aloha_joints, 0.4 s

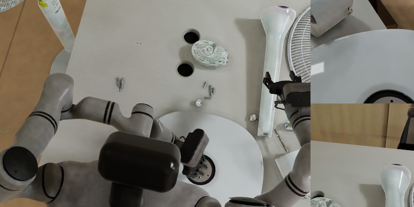R joints 9 113 -47 -115 -130 -88 149, 421 -330 220, 79 20 -58, 25 -97 1, 64. L joints -60 -117 146 87 116 49 -159, 138 -172 67, -17 -59 -79, -96 29 0, 19. Camera -5 -60 1253, 26 5 -97, 21 -98 0
[-1.044, -2.049, 2.552, 1.510, 2.033, 0.849, -2.777, 0.29, 0.154, 1.975, -0.828, -2.001, -2.274, -1.538, 2.592, 1.00]

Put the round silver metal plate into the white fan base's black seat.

[-1.042, -1.980, 2.525, 1.614, 2.020, 0.894, -2.816, 0.51, 0.154, 1.975, -0.828, -2.001, -2.274, -1.538, 2.592, 1.00]
